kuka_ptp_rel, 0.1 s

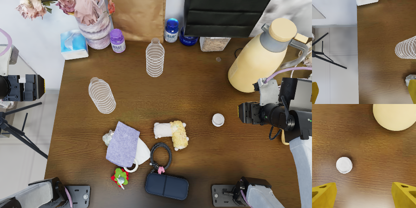R joints -8 61 57 -58 -7 -12, 255 -323 182, 49 7 -87, 11 -99 -1, 60. L joints 12 76 97 -82 6 11, 274 350 303, 48 -1 -88, -1 -100 0, 94. Camera 1 1 852, 37 -2 -93, -1 -100 2

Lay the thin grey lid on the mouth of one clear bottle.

R: PTP_REL {A1 1.64, A2 -1.47, A3 -6.47, A4 6.52, A5 -0.71, A6 -0.05}
R: GRIP(59.6)
